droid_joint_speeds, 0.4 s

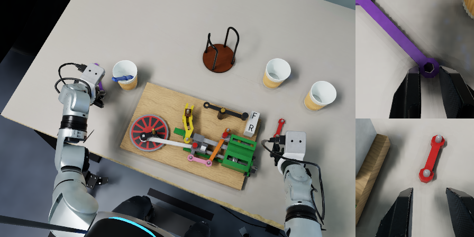R joints -65 -67 79 24 84 16 8, 399 -211 49, 69 28 -67, 38 -92 1, 28. L joints -40 37 14 33 18 58 -48, 328 339 12, 50 -1 -87, -4 -100 -1, 17. Camera 61 -52 944, 30 14 -94, 43 -90 0

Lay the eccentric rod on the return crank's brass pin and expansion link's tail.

[0.00, 0.00, 0.00, 0.00, 0.00, 0.00, 0.00, 0.66, -0.01, 0.09, -0.08, -0.26, 0.02, 0.26, -0.16, 1.00]
